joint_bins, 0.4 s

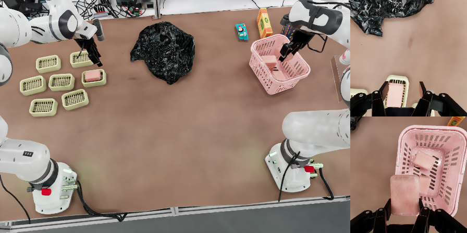R joints -15 -22 5 -146 12 121 -40, 401 -558 243, -2 14 -99, 41 -90 -13, 54. L joints -12 14 -7 -119 -14 130 68, 535 315 160, -9 -20 -97, -97 -21 14, 66. Camera -288 -18 1116, 45 -2 -90, -8 -100 -2

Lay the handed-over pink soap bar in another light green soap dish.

140 138 122 140 167 113 118 38 136 133 120 141 87 110 126 203
